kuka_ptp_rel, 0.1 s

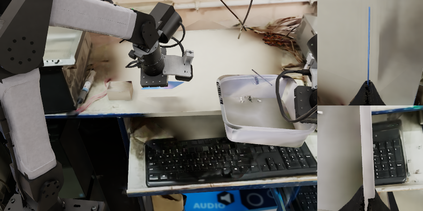R joints 23 63 37 -37 3 22, 240 -220 85, 44 12 -89, 2 -99 -12, 3. L joints -32 103 70 -33 -14 56, 372 127 78, 46 0 -89, -88 -8 -46, 1. Camera -245 2 556, 73 15 -67, 13 -99 -8

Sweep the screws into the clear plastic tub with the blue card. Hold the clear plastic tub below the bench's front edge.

R: PTP_REL {A1 -1.35, A2 3.62, A3 2.07, A4 1.19, A5 -0.53, A6 -1.07}
R: GRIP(0.0)
L: PTP_REL {A1 0.10, A2 -0.17, A3 -1.52, A4 2.40, A5 -0.53, A6 0.60}
L: GRIP(0.3)
